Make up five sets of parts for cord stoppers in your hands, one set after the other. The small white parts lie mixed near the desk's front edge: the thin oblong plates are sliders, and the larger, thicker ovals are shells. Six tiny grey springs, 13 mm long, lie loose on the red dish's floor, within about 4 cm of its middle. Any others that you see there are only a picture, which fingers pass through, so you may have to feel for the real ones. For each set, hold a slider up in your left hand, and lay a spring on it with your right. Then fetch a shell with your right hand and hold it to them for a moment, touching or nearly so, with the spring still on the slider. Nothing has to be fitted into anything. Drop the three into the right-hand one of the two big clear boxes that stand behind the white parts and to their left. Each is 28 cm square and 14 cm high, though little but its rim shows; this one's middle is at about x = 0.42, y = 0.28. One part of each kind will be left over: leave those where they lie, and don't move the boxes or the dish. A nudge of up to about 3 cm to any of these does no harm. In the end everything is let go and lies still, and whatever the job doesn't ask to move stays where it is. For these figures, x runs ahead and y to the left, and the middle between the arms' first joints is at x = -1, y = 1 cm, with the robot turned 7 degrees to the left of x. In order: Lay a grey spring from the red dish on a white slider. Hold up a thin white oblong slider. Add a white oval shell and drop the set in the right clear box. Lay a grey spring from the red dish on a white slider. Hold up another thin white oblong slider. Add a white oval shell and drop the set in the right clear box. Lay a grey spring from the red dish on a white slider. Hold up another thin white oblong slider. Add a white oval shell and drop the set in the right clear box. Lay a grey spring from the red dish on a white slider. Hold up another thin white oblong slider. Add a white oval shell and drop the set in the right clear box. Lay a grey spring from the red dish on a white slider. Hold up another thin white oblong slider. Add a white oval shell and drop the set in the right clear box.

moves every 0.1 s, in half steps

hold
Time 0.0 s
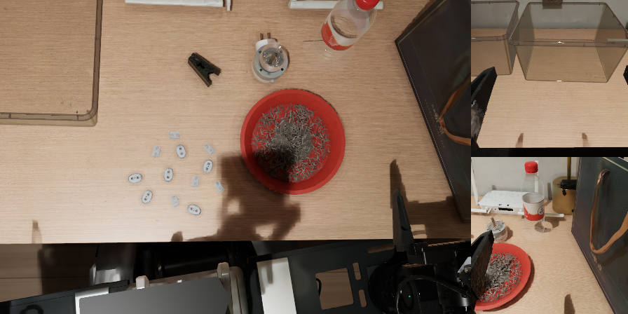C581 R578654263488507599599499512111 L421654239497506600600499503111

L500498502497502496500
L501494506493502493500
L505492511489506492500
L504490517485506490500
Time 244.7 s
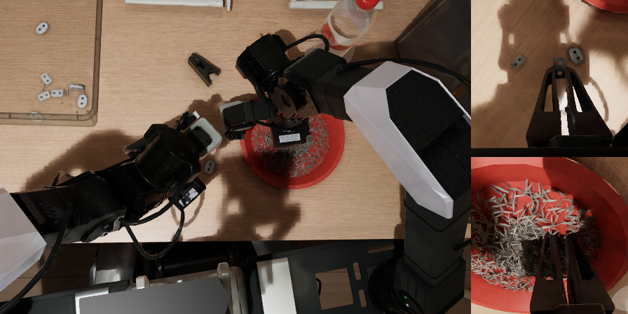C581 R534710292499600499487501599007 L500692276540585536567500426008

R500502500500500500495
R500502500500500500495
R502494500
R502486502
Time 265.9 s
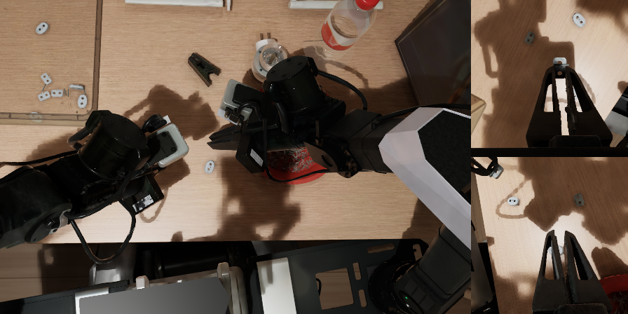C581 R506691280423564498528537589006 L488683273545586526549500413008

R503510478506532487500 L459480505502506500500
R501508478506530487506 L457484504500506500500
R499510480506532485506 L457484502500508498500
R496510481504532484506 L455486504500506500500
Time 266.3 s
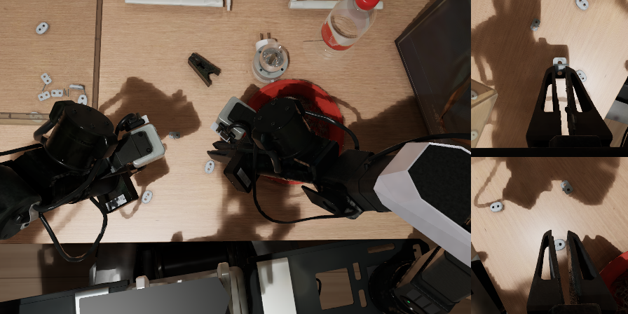C581 R506693278432571516551530581011 L482681273547586523543500410008

R494510481502530486500 L455486504500506500500
R496510483500530486500 L457486504500506500500
R496510483500530486500 L455486504502506500500
R496514483498530484505 L455488504502506500500
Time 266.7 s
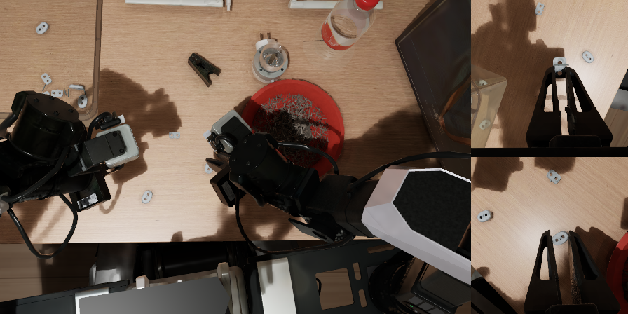C581 R507695275448578533574523563014 L473679273548586519536500407008

R492512487498530486505 L455488504500506500500
R493516489496530485506 L455490504500506500500
R493516491496530485500 L457488506500506500500
R493516491494530485500 L457486506500506500500
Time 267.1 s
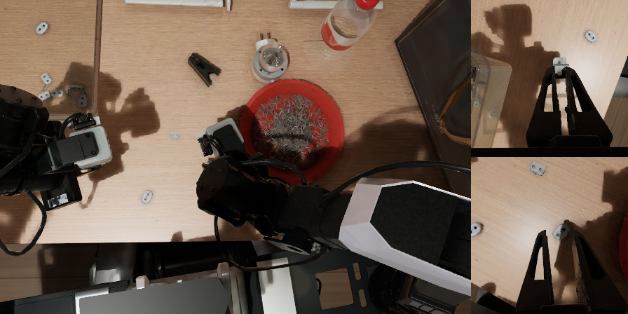C581 R506698273465584541589516543020 L466677272549586514529500404008

R493516493494530485500 L457486506500506500500
R495516495494530487500 L457486506502506502500
R493516495492530487500 L457486506502504502500
R495516495490530487500 L459484507500506500500
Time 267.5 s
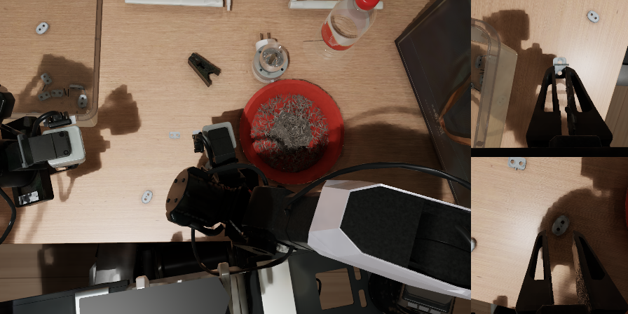C581 R506701272480589542597511523021 L460675272549586512523500403008

R494516497489530489500 L457484504500506500500
R494516499489530490500 L457484506500504500500
R496516501491528491500 L461486505500504500500
R496510501495516493500 L473490506
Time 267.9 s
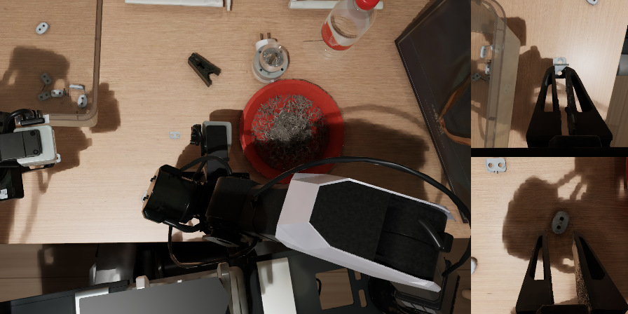C581 R506704271496593537600505499021 L452672272550586508517500401008

R496510501493516495500 L477490505500502500500
R498510502493520495500 L480488501500506500500
R498510502493518495500 L481488504
R498508500494510497500 L487492504500502500500
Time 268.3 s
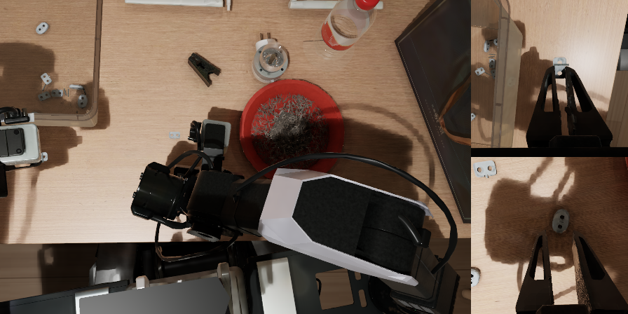C581 R505706271503594534599502487021 L449670273550586507513501401008

R498508502496510497500 L490492503500504500500
R500510502494512497500 L490490501500506500500
R500510502494512497500 L490490501
R501508504496506497500 L494490503500504500500
